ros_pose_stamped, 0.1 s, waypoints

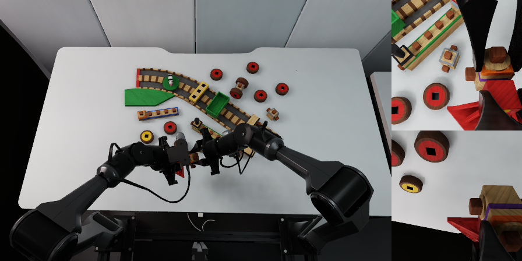R 224 47 141, -7 63 -77, -96 -26 -13, 31. L 211 90 150, 24 -48 -84, -96 -27 -12, 25. Camera -5 37 954, 37 1 -93, 2 -100 0
right_pose: {position: {x: 0.2243, y: 0.0466, z: 0.1410}, orientation: {x: -0.761, y: 0.554, z: 0.229, w: 0.250}}
right_gripper: {position: 0.0306}
left_pose: {position: {x: 0.2111, y: 0.0902, z: 0.1501}, orientation: {x: 0.755, y: -0.594, z: 0.252, w: 0.120}}
left_gripper: {position: 0.0255}

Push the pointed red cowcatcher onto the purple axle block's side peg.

right_pose: {position: {x: 0.2252, y: 0.0463, z: 0.1411}, orientation: {x: -0.758, y: 0.556, z: 0.231, w: 0.251}}
right_gripper: {position: 0.0156}
left_pose: {position: {x: 0.2120, y: 0.0883, z: 0.1495}, orientation: {x: 0.754, y: -0.594, z: 0.253, w: 0.118}}
left_gripper: {position: 0.0089}
